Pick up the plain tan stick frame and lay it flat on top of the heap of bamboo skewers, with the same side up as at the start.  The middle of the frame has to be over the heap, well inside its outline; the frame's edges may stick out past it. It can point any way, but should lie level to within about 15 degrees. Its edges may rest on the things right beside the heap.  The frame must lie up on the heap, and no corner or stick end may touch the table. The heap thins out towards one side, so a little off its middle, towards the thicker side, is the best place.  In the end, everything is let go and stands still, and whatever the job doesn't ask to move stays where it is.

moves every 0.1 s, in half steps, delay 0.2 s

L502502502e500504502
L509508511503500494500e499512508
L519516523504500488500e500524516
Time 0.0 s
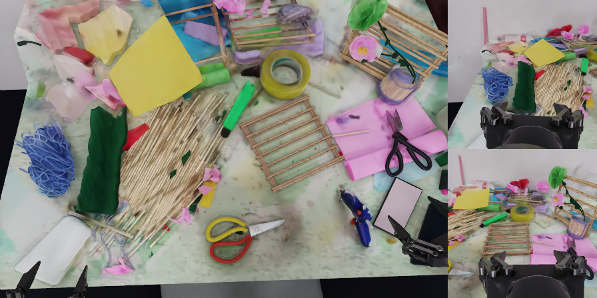C574 R586688274466556576592502540090e623622128 L422688250511556582599498488089e445648106

L528526534504502484500e501538526
L542530548507502481500e499548536
L555536558507504477500e500556546
L573538570507508475500e499564556
L590538583508512473500e497568570
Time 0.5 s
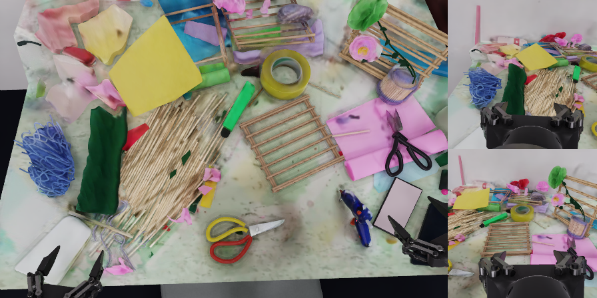C574 R586688274466556576592502540090e623622128 L430693258519551584598486486089e445656113

L609536591508514471500e495570580
L628530598508518471500e496568590
L648524601506524473500e494566602
L664516601505528476500e493562614
L677508594505532480500e492554622
